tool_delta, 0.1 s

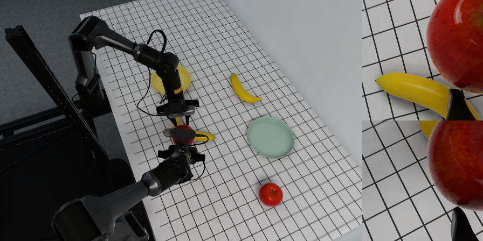R 1 777 337, 1 80 60, 100 5 -7, 35. L 0 774 438, 17 90 -39, -98 14 -11, 34. Camera 918, 0 86 50, 100 0 0

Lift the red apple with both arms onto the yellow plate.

R536498525503504495499 L467502486504500493499
